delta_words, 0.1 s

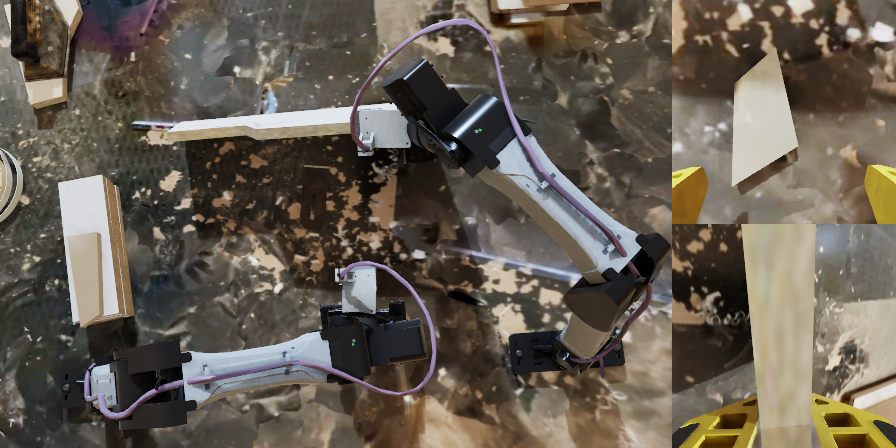R 112 835 329, -17 88 44, -8 -46 89, 17. L 51 985 46, 14 92 37, 98 -17 5, 83. Camera 1073, 0 98 20, 100 0 0

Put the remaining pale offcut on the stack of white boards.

R right 0 close 17 L left 6 down 4 away 3 tipaway 1 ccw 1 tipleft 2 open 1
